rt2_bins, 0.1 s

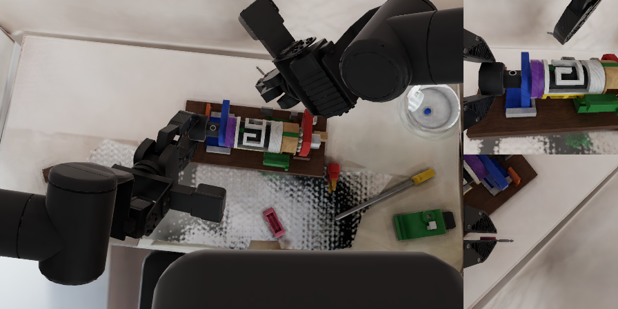R 436 -6 85, 30 24 -92, 70 -71 5, 10. L 339 125 67, 68 -27 -68, -70 1 -71, 44. Camera 135 36 855, 21 2 -98, 9 -100 0

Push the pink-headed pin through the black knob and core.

0 126 129 132 126 125 141 255 128 128 128 128 128 128 255
